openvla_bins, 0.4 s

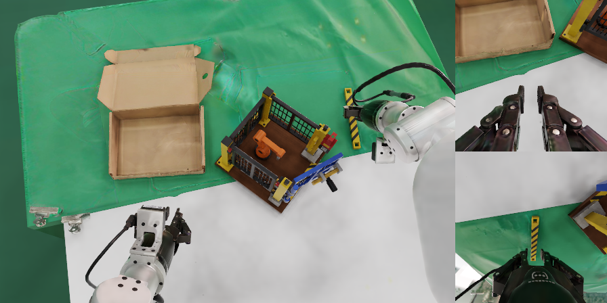R 343 -114 1043, -2 -19 98, -100 3 -1, 39. L -124 141 866, 6 -27 96, 99 10 -4, 17. Camera 988, 0 -33 -94

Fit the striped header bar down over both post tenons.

127 128 133 126 127 127 85 128 128 128 128 128 128 36
